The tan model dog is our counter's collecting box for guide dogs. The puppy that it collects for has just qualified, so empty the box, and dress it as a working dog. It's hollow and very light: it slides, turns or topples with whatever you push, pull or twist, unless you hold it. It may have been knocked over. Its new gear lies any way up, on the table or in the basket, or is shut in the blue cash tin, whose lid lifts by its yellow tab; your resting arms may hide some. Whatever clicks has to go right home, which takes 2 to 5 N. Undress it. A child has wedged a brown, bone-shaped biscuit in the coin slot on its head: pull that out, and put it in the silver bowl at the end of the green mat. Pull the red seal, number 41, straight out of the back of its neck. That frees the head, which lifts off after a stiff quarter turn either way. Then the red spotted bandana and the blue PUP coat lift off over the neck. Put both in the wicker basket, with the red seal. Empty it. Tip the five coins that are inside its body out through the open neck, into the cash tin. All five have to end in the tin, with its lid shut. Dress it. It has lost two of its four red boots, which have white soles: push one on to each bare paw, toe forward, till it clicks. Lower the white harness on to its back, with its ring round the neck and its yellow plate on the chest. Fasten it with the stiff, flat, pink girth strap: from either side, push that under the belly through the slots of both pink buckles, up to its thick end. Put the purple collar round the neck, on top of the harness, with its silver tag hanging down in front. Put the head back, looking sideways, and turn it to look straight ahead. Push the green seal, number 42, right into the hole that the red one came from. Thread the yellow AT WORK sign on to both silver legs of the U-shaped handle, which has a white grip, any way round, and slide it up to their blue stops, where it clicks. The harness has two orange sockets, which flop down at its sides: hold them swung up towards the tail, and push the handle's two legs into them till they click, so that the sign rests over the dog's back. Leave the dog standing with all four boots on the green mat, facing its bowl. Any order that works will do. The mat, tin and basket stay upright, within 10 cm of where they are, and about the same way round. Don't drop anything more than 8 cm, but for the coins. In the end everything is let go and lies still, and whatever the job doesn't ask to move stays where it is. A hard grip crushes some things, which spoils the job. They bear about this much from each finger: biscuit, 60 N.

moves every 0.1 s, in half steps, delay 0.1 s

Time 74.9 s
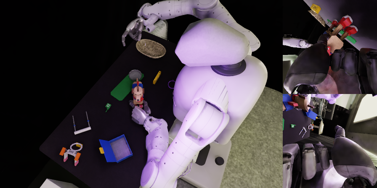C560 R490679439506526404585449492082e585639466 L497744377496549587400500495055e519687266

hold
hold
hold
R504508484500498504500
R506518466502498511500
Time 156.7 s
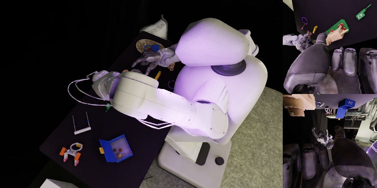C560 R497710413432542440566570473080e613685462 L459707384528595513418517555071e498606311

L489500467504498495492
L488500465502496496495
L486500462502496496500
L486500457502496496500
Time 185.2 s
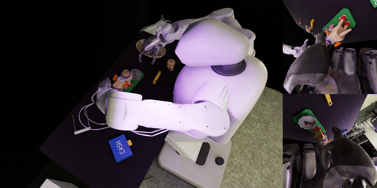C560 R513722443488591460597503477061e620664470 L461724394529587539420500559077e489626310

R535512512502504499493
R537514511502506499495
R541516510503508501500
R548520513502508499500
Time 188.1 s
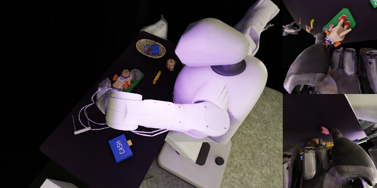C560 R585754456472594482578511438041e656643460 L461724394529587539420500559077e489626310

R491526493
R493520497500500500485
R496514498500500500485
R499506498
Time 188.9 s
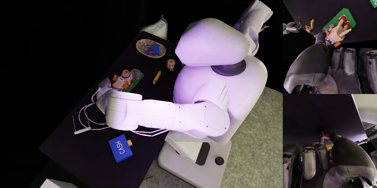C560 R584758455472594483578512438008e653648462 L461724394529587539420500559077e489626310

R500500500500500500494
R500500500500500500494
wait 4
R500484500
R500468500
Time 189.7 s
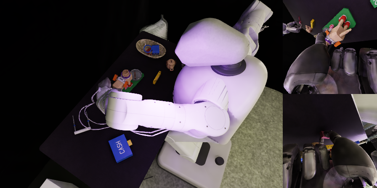C560 R584757455472594483578512438008e654646461 L461724394529587539420500559077e489626310

R501466502
R501468502
R500482500
hold
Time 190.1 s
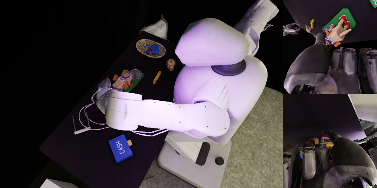C560 R584751455472594483578512438008e657642459 L461724394529587539420500559077e489626310

hold
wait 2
R488496491493506500494 L499502503
R475492482485510498494 L499506503
R457486467475516497494 L500506504
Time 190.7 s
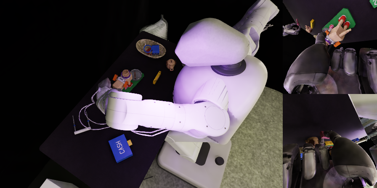C560 R581750453472594478575507434008e656643460 L460725394529587539420500559077e489627311

R444482454467520499494 L499504505
R431482443460526499494 L499504505
R420482436453532495494 L500506504
R415484432450532495494 L500504504
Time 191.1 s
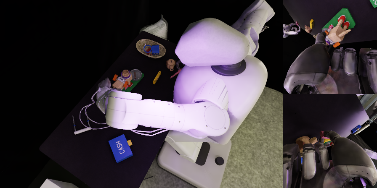C560 R566746441467584457559483421008e652648462 L460726394529587539420500559077e488628312

R412486431451532497494 L498504504
R411488430451534497494 L498504504
R413490429449534496494 L500504504
R413494429449532496494 L500504504
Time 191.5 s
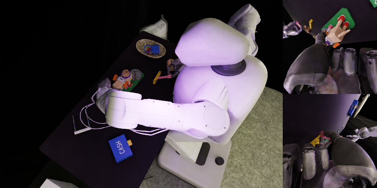C560 R547744426456564438537450422008e642660466 L460727395529587539420500559077e488629313

R414498430451532497494 L500504504
R413500429450532498494 L500504504
R413504429449532496494 L499504505
R414506430449534496494 L499504505
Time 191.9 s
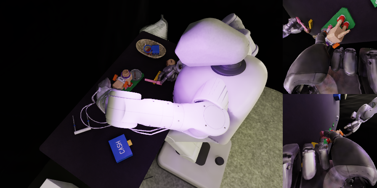C560 R528744411440540431517421440008e628676464 L459728396529587539419500559077e488630313

R414506430450534498494 L499504503500498500500
R420510433454532497494 L499504503
R424512436456530496494 L500504504
R439512448463522497494 L499506505
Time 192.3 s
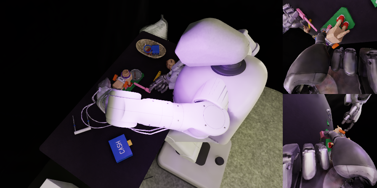C560 R511746397424518437503405470008e617693456 L459729396529587539419500559077e488631314

R452510459471518499494 L497508507
R465508472480514498494 L499506505
R475506478486510499494 L499506505
R487504489493506500494 L500504504
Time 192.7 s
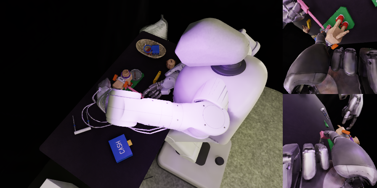C560 R502748391418509444499401486008e613702447 L459730397529587540419500559077e488632315

R498500497
hold
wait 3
L505516509
L512534516
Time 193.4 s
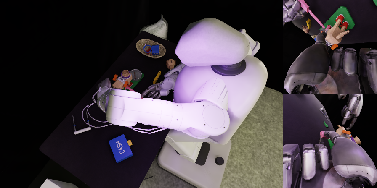C560 R502748390417508444499401487008e612703446 L459732399529587540419500559077e487634317

L514536515
L511532514
L505518509
L501504502
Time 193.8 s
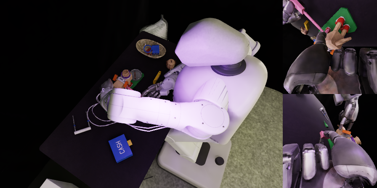C560 R502748390417508444499401487008e612703446 L462738401529587539419500559077e487638320

L500500500502500499461
L500500500502500499461
L500500500500500500487
L500500500500500500487
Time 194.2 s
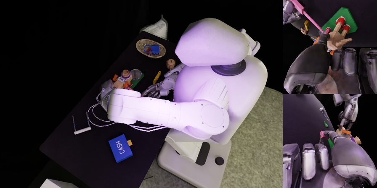C560 R502748390417508444499401487008e612703446 L461738401529587540419500559055e487638320

L500500500500500500487
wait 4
R498502501496500493494
R495504503489502486494
R491502505490502487494
R491502505492502491494
R488500507496502493494
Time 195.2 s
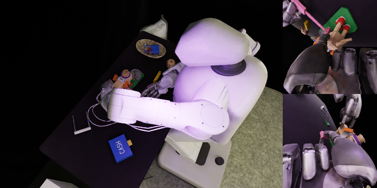C560 R501748391418512445489401494008e610702446 L461738401529587540419500559055e487638320

R486500508
R486500511
R486500511
R486500508
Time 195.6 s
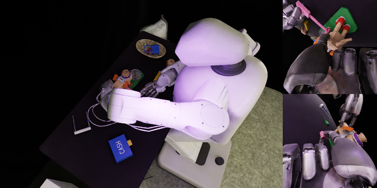C560 R498748393418513445488401495008e608702446 L461738401529587540419500559055e487638320

R486500508
R485500509
R485500509
R487500510
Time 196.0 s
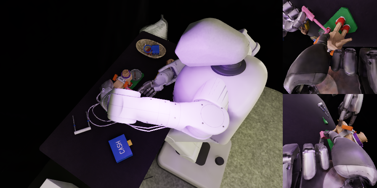C560 R495748395417513445488401495008e606701447 L461738401529587540419500559055e487638320

R487500510
R485500509
R485500509
R486500508
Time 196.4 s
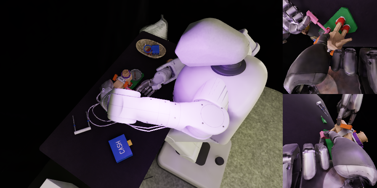C560 R492748398417513445488401495008e603701447 L461738401529587540419500559055e487638320

R486500508e485488509
R485498509e483488510
R486498511
R486500508
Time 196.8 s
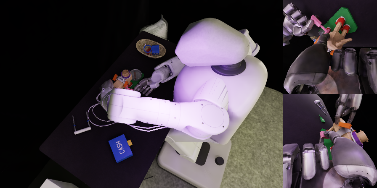C560 R489748400417513445488401495008e600699448 L461738401529587540419500559055e487638320

R485500509
R486500511
R487500510
R486500508
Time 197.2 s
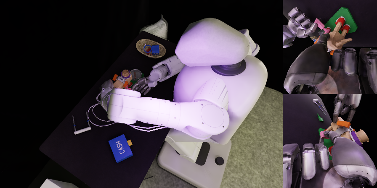C560 R486748402417513445488401495008e598698448 L461738401529587540419500559055e487638320

R486500508e484488508
R488500507e485486509
R491500508
R492500507
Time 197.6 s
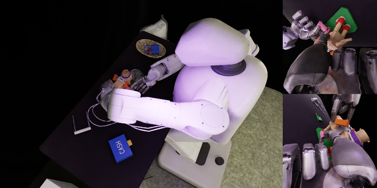C560 R483748404418513445488401495008e596697449 L461738401529587540419500559055e487638320

R493500504
R493500504
R493500504
R495500503
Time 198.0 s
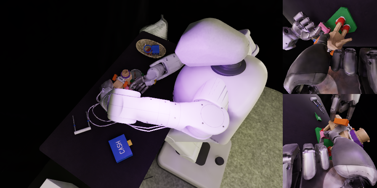C560 R482748404418513445488401495008e595696449 L461738401529587540419500558055e487638320

R498500504
R498500504 L504500500
L504500500
L504502500
R500500504 L504502500
R500500504 L504500500
R498500504 L504502500
R498500504 L504502500
R498500504 L504502500
R499500503501500502517 L504502500
R499500503501500502517 L504502500
R498500504501500502512 L504502500
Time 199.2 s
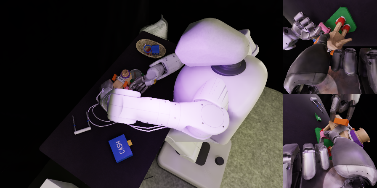C560 R482748404418513445488401495018e595696449 L461738401529587540419500558055e487638320

hold
hold
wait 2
R516498511
R531496521
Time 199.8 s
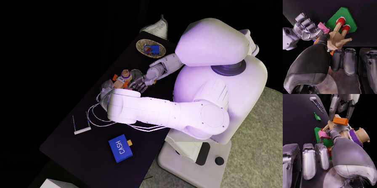C560 R483748405418512444489401495020e596696450 L461738401529587540419500559055e487638320

R534496526
R532496523
R517498513
R504500502
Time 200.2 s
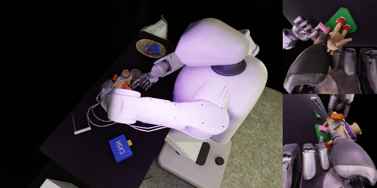C560 R489747410418513445489401495020e601695453 L461738401529587540419500559055e487638320

hold
hold
hold
L500500500500500500530
L500500500500500500530
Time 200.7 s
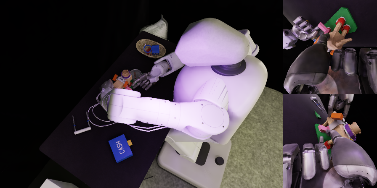C560 R489747409418512445489401495020e602694453 L462738401529587540419500559062e487638319

L493480492500500500518
L485462483
L484458481
L485460483499498503500
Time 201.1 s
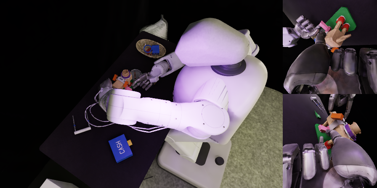C560 R489747409418512445489401495020e602694453 L460732399529587540419501559080e488633318

L494476494484498512500
L502492508473500521500
L505496513475500520500
L505498509478500518500
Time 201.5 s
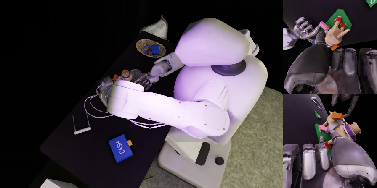C560 R489747409418512445489401495020e602694453 L460729399518595525418500558080e490626321

L503498505487500510500
hold
hold
hold
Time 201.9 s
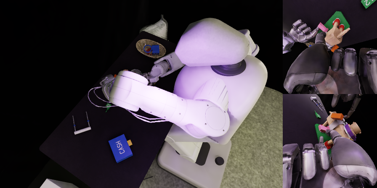C560 R489747409418512445489401495020e602694453 L460729399514597520418500558080e492624326

L500518504
L503536510502502499500
L508538509
L508534509
L504518507
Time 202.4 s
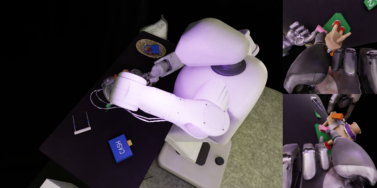C560 R489747409418512445489401495020e602694453 L461737401515597520419500559080e491628328

hold
L498498501500500500460
L498498501500500500460
L500500500500500500485
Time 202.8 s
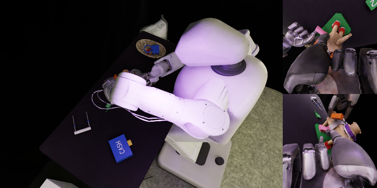C560 R489747409418512445489401495020e602694453 L461738401515597520419500559055e491629329

L500500500500500500487
L500498500500500500487
L500500500500500500487
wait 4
R511488510505496501500 L500498500
R521478520509492504500 L500496500
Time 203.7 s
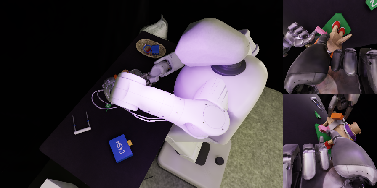C560 R490746410418513444489401493020e603692455 L461737401515597520419500559055e491629329

R535466535516484507500 L500494500
R547456544522478510500 L500494500
R564456560529472513500 L500494500
R575458571535466516500e565412550 L499492498
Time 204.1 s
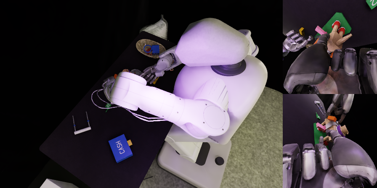C560 R500737419427517433500403476020e612682463 L462736401515597520419500559055e491628328

R576474573535468516500e565418538 L497492499
R573484571534470514500 L498494501
R560496557528474511500 L500494500
R547504547520480509500 L500494500
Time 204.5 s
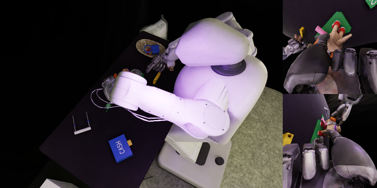C560 R515733433442527423519413455020e624669469 L461735401515597520419500559055e491627328

R535508531516486507500 L499494498
R526508524512490504500 L500494500
R513504513505494501500 L500498500
R503502505
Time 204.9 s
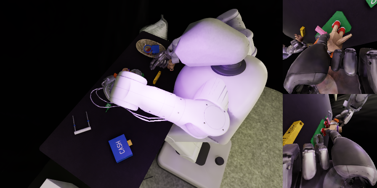C560 R521735438447532421525417450020e629666469 L461734401515597520419500559055e491626328

hold
hold
L512484500500508500490
L526468501500516500490
L546456503500532500490
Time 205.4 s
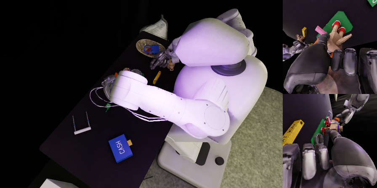C560 R521735438447532421525418450020e629666469 L464731402516597519423500563055e492623327

L563448504500544500490
L578462505500552500490
L587478506500558500490
L587508506500558500490
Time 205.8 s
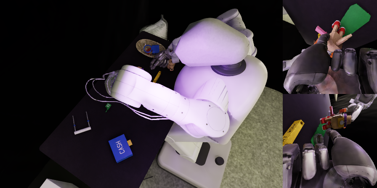C560 R521735438447532421525418450020e629666469 L481723402523597511453501588055e494618328

L586532507501558502490
L570544505500546500490
L554546505500536500490
L538540505500526500490
